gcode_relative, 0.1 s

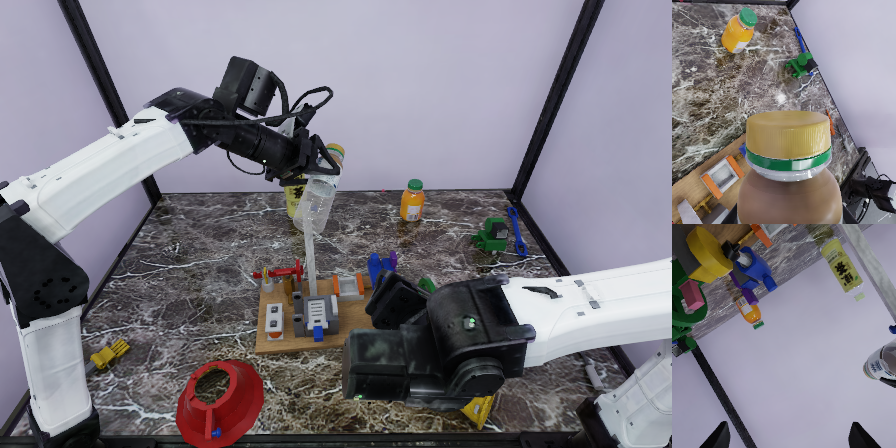R 156 -100 247, 93 5 -36, 16 84 53, 69. L 358 17 318, 29 -75 -60, -44 -66 61, 51. Camera -171 -6 653, 76 1 -65, 0 -100 -1

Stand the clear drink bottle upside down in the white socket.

T1 G91 G1 X0.0 Y0.0 Z0.0 A0.0 B0.0 C0.0 S69.4
T2 G91 G1 X-3.7 Y-6.3 Z-3.9 A-0.5 B0.6 C-0.2 S40.1
